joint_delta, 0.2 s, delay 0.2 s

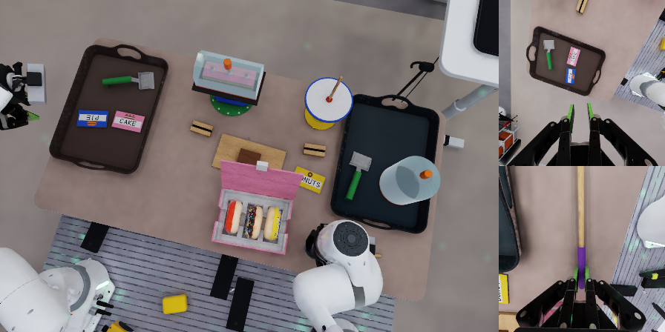R joints 25 -30 4 -169 3 136 109, 259 -274 15, -7 -1 -100, -99 -13 7, 16. L joints -30 -37 29 -126 19 98 63, 411 482 316, 8 3 -100, -92 -38 -8, 32. Camera 232 -73 1048, 21 5 -98, 22 -98 0

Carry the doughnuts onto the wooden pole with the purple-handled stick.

R500433499528500405500484 L500500500500500500500501
